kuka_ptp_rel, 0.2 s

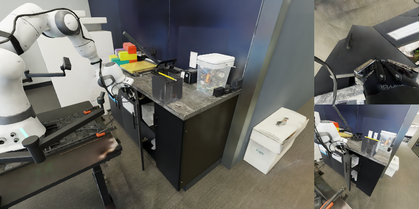R joints 37 56 -9 -106 46 186 4, 632 239 -77, 42 4 -91, 24 96 16, 0. Camera 204 -797 497, 46 74 -49, 84 -54 -2

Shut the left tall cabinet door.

PTP_REL {A1 -6.58, A2 5.07, A3 5.63, A4 3.27, A5 -7.04, A6 10.65, A7 -6.20}
